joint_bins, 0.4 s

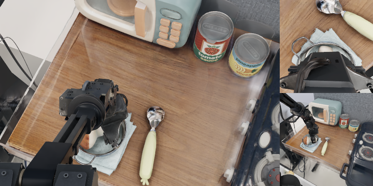R joints 20 18 30 4 43 61, 276 99 29, 1 0 -100, -72 -70 -1, 35. Camera 61 -58 770, 37 16 -91, 39 -92 0

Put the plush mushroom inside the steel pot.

126 110 122 125 153 129 177
